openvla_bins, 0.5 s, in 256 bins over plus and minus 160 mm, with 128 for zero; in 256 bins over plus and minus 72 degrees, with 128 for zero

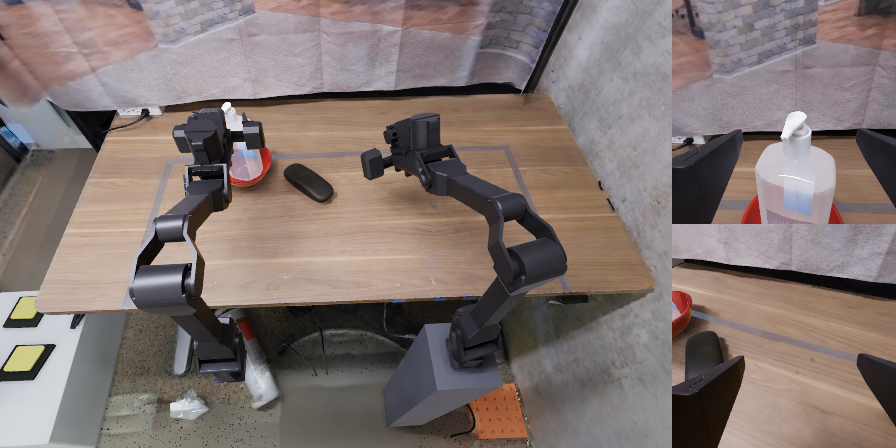R 119 -184 913, -39 -38 84, 90 -35 27, 85. L -257 -243 853, -8 -78 62, 100 -6 5, 86. Camera 834, 0 -55 -84

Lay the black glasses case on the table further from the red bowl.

70 173 169 136 114 112 251 128 128 128 128 128 128 255
